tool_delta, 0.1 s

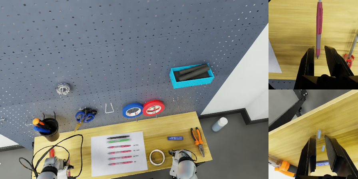R 235 1118 202, 6 99 13, -96 2 28, 16. L -334 1091 148, -1 100 7, -98 1 -21, 19. Camera 1132, 1 87 49, 100 -1 0

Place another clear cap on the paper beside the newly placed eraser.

R504499502501501500501 L500500500500500500501
